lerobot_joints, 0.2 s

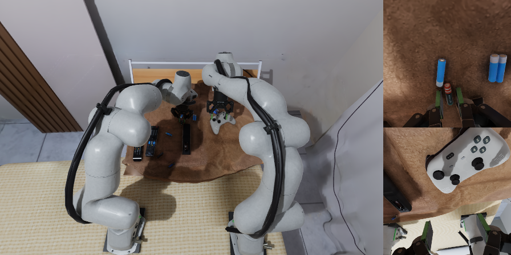R joints 7 25 8 -92 3 88 13, 510 -150 150, -50 -2 -86, 4 -100 0, 75. L joints -10 35 -14 -99 6 122 -19, 571 58 17, -18 2 -98, -10 -100 0, 26. Camera -121 -5 1112, 51 0 -86, 4 -100 2
{"right_j1.pos": 7.3, "right_j2.pos": 25.2, "right_j3.pos": 7.8, "right_j4.pos": -92.3, "right_j5.pos": 3.1, "right_j6.pos": 87.9, "right_j7.pos": 13.4, "right_grip.pos": 85, "left_j1.pos": -10.5, "left_j2.pos": 34.5, "left_j3.pos": -13.6, "left_j4.pos": -98.7, "left_j5.pos": 5.8, "left_j6.pos": 122.2, "left_j7.pos": -19.3, "left_grip.pos": 29}

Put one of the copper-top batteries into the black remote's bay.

{"right_j1.pos": 7.3, "right_j2.pos": 25.2, "right_j3.pos": 7.8, "right_j4.pos": -92.3, "right_j5.pos": 3.1, "right_j6.pos": 87.9, "right_j7.pos": 13.4, "right_grip.pos": 85, "left_j1.pos": -10.5, "left_j2.pos": 34.9, "left_j3.pos": -13.5, "left_j4.pos": -98.7, "left_j5.pos": 5.9, "left_j6.pos": 122.8, "left_j7.pos": -19.3, "left_grip.pos": 29}
